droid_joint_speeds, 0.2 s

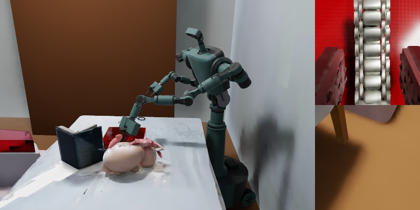R joints 93 -83 69 133 -20 -65 -159, 321 -416 86, 78 0 -63, 1 -100 2, 86. L joints -163 -115 105 -34 26 69 -50, 693 232 40, 46 14 -88, 29 -96 0, 23. Camera 1020 1740 837, -32 -88 -34, -94 34 0

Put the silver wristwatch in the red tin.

[0.00, 0.00, 0.00, 0.00, 0.00, 0.00, 0.00, 0.00, 0.00, 0.05, 0.03, 0.23, -0.02, -0.23, -0.09, 1.00]
